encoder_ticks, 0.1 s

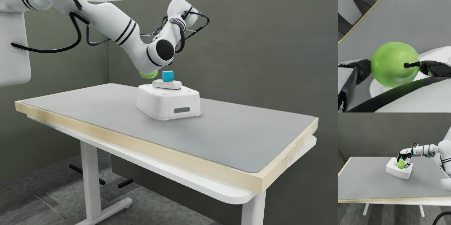R joints 42 -52 -90 80 77 -72 -26, 443 54 181, -27 46 -84, 88 48 -1, 67, tips -8 23 156, -8 116 164, -17 65 85, -34 67 76, -52 69 66. Camera -564 -546 347, 85 44 -28, 46 -89 0
2523,1457,1026,2963,2926,1234,1747,67,-8,23,156,-8,116,164,-17,65,85,-34,67,76,-52,69,66

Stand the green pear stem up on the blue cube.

2654,1441,982,2844,2881,1233,1759,24,-8,22,156,-8,116,164,-17,65,85,-34,67,76,-52,69,66
